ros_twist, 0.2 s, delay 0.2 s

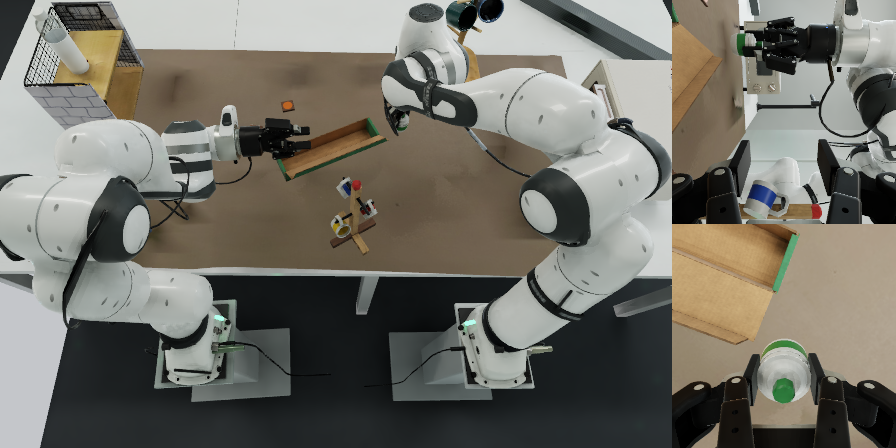R 519 -149 160, 1 2 -100, 74 -67 0, 42. L 404 100 229, 8 -100 0, 0 -1 100, 56. Camera -203 21 1079, 40 0 -92, 1 -100 0

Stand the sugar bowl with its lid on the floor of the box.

right_twist: {linear: {x: 0.036, y: 0.124, z: -0.048}, angular: {x: 0.00, y: 0.00, z: -0.41}}
right_gripper: {position: 0.002}
left_twist: {linear: {x: 0.000, y: 0.000, z: 0.000}, angular: {x: 0.00, y: 0.00, z: 0.00}}
left_gripper: {position: 0.056}
